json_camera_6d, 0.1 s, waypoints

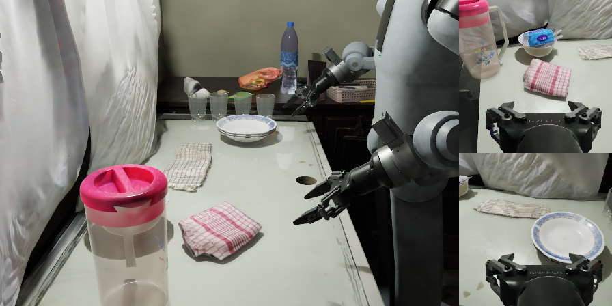R 195 -140 1500, -78 61 11, -15 -36 92, 102. L 136 111 866, -75 45 49, 35 -37 86, 102. Camera 553, 0 -93 -38
{"right": {"position": [0.195, -0.140, 1.500], "rotation": [-0.602, -0.707, -0.372, -0.151, -0.357, 0.922], "gripper": 0.102}, "left": {"position": [0.136, 0.111, 0.866], "rotation": [-0.567, -0.815, -0.119, 0.348, -0.368, 0.862], "gripper": 0.102}}

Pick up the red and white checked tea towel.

{"right": {"position": [0.185, -0.133, 1.481], "rotation": [-0.602, -0.707, -0.372, -0.151, -0.357, 0.922], "gripper": 0.102}, "left": {"position": [0.136, 0.111, 0.866], "rotation": [-0.567, -0.815, -0.119, 0.348, -0.368, 0.862], "gripper": 0.102}}
